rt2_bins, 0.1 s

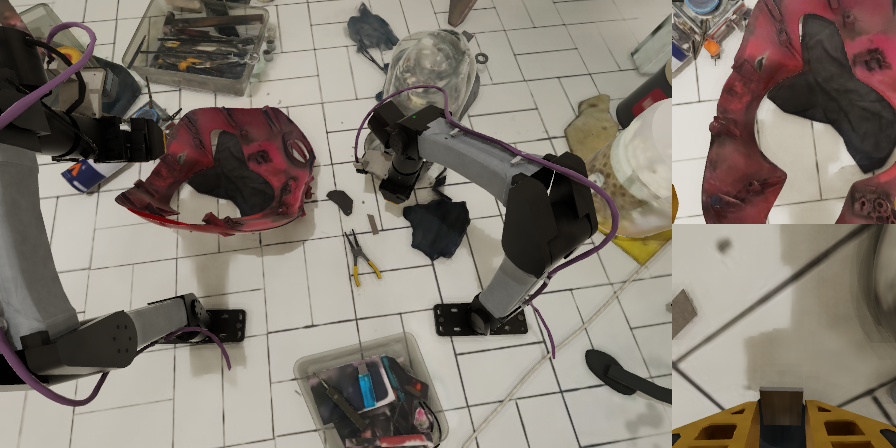R 286 -135 64, -1 -1 -100, 88 -48 0, 16. L 272 350 303, 48 -1 -88, 0 -100 1, 93. Camera -44 19 769, 34 -2 -94, -3 -100 1

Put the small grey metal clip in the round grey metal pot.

0 128 128 128 128 128 128 255 128 128 128 128 128 128 0
